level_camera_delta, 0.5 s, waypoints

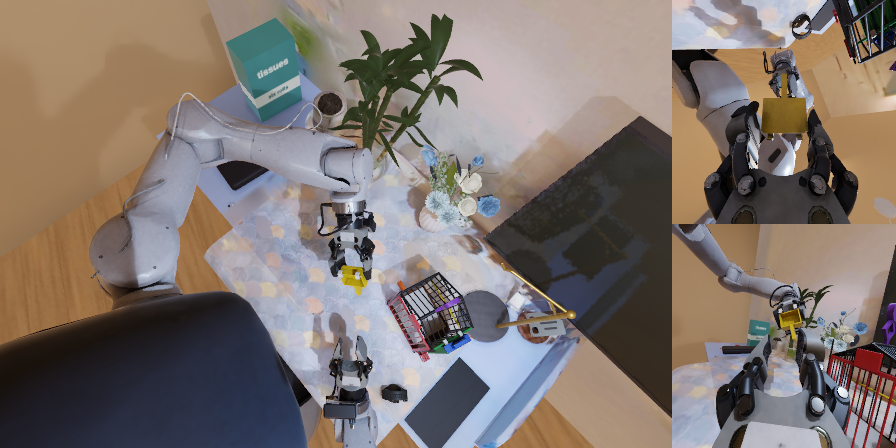R 30 800 22, -9 -62 78, 99 -17 -2, 35. L 41 754 169, 7 56 -82, 90 -40 -19, 61. Camera 1020, 0 93 36, 100 0 0

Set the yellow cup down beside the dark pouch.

R500500500500499500499 L487485466475495518484
